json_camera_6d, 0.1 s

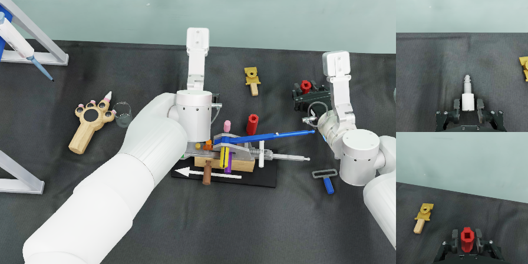R 231 -93 1054, -18 -55 82, 98 -18 9, 28. L 1 -79 1082, 3 -21 98, 100 4 -2, 28. Camera 955, 0 -45 -89
{"right": {"position": [0.231, -0.093, 1.054], "rotation": [-0.097, -0.818, -0.567, 0.980, -0.179, 0.090], "gripper": 0.028}, "left": {"position": [0.001, -0.079, 1.082], "rotation": [0.038, -0.977, -0.209, 0.999, 0.044, -0.023], "gripper": 0.028}}

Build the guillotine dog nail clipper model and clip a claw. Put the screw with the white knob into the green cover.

{"right": {"position": [0.231, -0.093, 1.054], "rotation": [-0.098, -0.822, -0.560, 0.980, -0.179, 0.091], "gripper": 0.007}, "left": {"position": [0.001, -0.079, 1.082], "rotation": [0.039, -0.977, -0.209, 0.999, 0.045, -0.023], "gripper": 0.005}}
